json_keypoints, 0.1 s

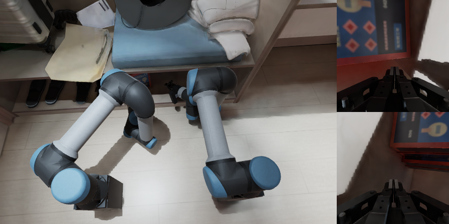R 686 -31 61, 70 57 -42, 33 27 91, 1. L 635 223 59, 88 20 -42, -41 -9 -91, 1. Camera -108 -2 1175, 46 -2 -89, -6 -100 -1
{"right": {"points": [602.3, -99.4, 112.4, 682.9, -33.4, 51.9, 689.9, -27.7, 71.0]}, "left": {"points": [528.8, 198.2, 109.5, 630.4, 221.8, 49.4, 639.1, 223.8, 68.5]}}

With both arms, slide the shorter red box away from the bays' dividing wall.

{"right": {"points": [602.8, -95.7, 112.0, 683.6, -29.7, 51.8, 690.3, -24.3, 70.3]}, "left": {"points": [528.7, 199.4, 108.7, 630.6, 222.9, 49.1, 638.8, 224.8, 67.3]}}
